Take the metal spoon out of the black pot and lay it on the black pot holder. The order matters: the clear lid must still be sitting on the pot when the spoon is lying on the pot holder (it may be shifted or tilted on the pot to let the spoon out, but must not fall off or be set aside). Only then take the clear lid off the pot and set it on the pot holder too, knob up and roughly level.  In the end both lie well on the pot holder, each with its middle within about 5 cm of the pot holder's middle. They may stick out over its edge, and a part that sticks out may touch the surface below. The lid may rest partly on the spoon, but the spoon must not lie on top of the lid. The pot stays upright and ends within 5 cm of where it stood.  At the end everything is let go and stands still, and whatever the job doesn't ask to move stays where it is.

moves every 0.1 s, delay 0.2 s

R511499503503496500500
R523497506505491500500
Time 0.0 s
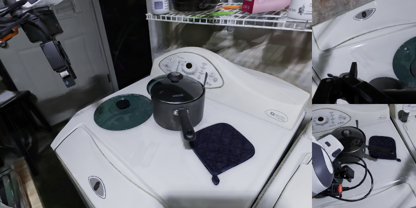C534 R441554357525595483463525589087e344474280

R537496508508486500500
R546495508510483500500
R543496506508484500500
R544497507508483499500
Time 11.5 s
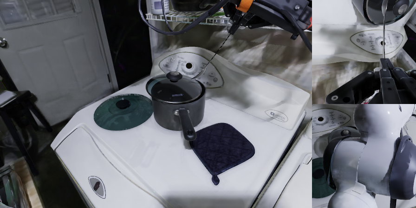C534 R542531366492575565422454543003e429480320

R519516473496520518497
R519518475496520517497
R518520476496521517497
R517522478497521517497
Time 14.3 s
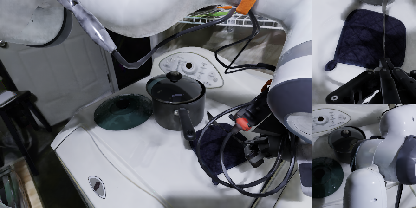C534 R545591331481577561583479552003e448500318

R503518503500506499497
R503518503501505499497
R503517503501504498497
R503516503501504498497
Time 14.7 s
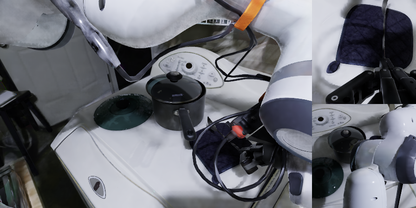C534 R544596331481577561585482549003e449501319

R504513503500503497497
R504512502500503497497
R504513502501503497497
R504512502501502497497
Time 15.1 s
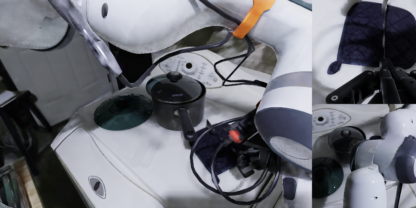C534 R544599331481577561586482548003e449502319

R504512502501502497497
R505511502501502497497
R505510502501502496497
R506508502501502496497
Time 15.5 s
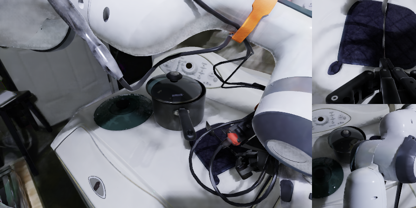C534 R543600331481577561586483548003e450502319

R506507502501502496497
R505506502501502496497
R505506502501502496497
R503505501500502497497
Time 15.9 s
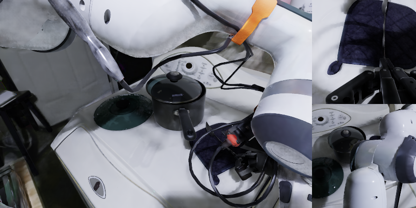C534 R544601331482577562586482547003e450502319

R502504501
hold
hold
hold
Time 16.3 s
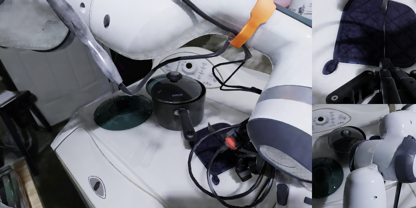C534 R545602332485577563586480546003e449502320

hold
hold
hold
hold
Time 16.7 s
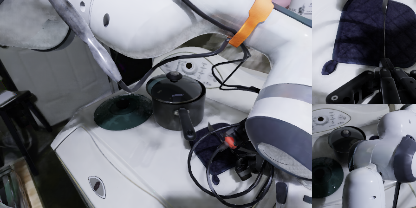C534 R545602332485577562586480546003e449502320

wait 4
R499500500500499500519
R499500500500499500519
R499500500500499500518
R499499500500499501508
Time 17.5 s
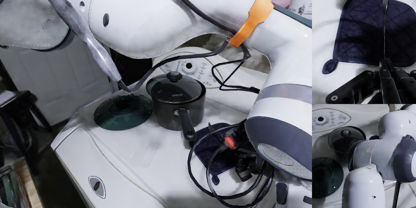C534 R545602331486577562587480546014e449502321

hold
hold
hold
hold
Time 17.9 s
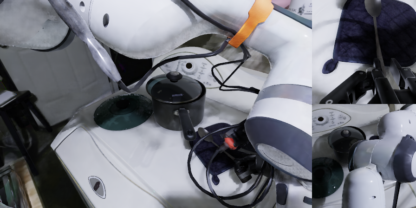C534 R545603331486577562586480546022e449502321

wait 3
R499484502498497499500
R498469503496495497500
R495448508492490493513
R490430513490487491513
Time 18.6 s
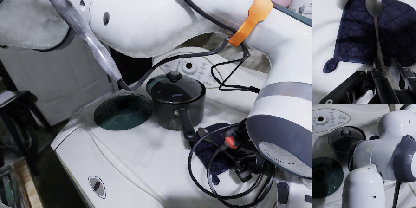C534 R545601331484579560585480549022e448500321

R483421522488485489524
R478420529487484488514
R471429537487484488525
R466439543487485487516
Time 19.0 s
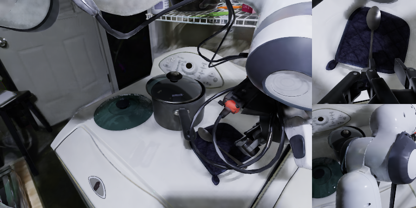C534 R543580335483587546573480565045e440491324

R465455543489487488525
R466468540491489490519
R467476536493491491511
R475486524495494493500
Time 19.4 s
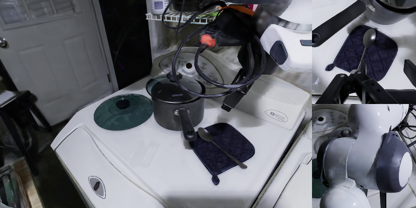C534 R535562349487594530558483579073e427480327

R475489524496494493513
R474490527495494493513
R471489533494493492511
R475490530496494493500
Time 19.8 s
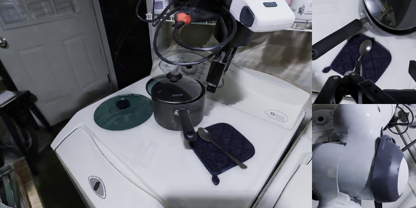C534 R529558357490597521550486586085e418475327

R473493533496493493500
R473495533496493493500
R471497537495492492500
R475498532497493494500
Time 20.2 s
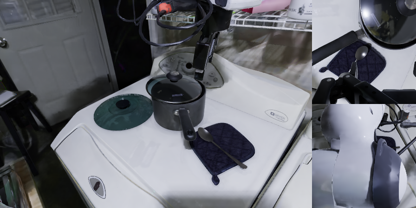C534 R523555366495599512541491591087e411472326

R473500534497493494500
R475502531497493494500
R476503530496493493500
R479503526498494494500
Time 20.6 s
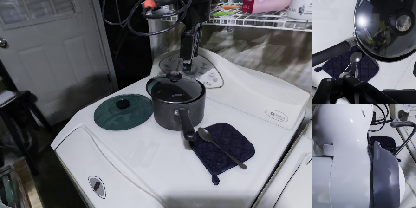C534 R517554376500600505533496594087e407470326

R481504523499495495500
R484505518500496496500
R486505515500497497500
R487504514500498497500
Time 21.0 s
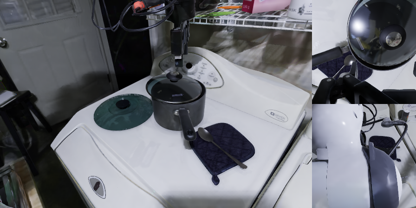C534 R512555383504600500526499597087e405469326

R488503513500498497500
R490503511501498497500
R490503510502498498500
R490503510502498498500
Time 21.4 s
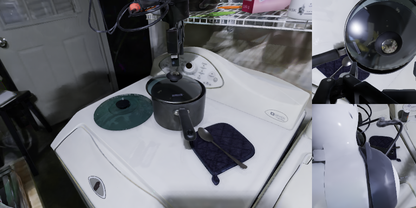C534 R510556386506600497523502597087e404469327

R490503510501499498500
R491503509
R492503508
R493502506503500498500
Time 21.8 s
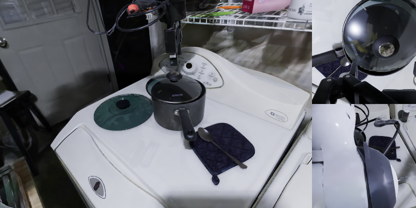C534 R509556388507600496522503598087e404469327

R494502504503500498500
R494502504503500499500
R494501503
R495500502
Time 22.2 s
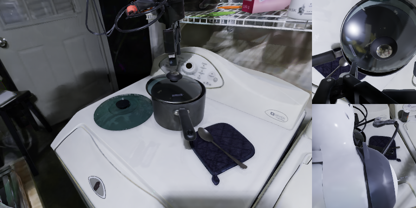C534 R509557389508600496522502598087e403469327

R497500501
R499500501
hold
hold
